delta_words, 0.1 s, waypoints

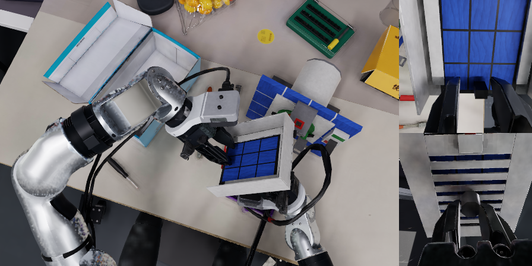R 103 576 109, -55 -75 37, -20 -30 -93, 18. L 48 571 130, 67 63 -38, -22 -32 -92, 29. Camera 807, 0 96 28, 100 0 0

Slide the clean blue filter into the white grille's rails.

R right 3 down 2 away 3 tipnear 1 cw 1 close 18 L left 21 up 17 away 10 tipaway 0 open 1
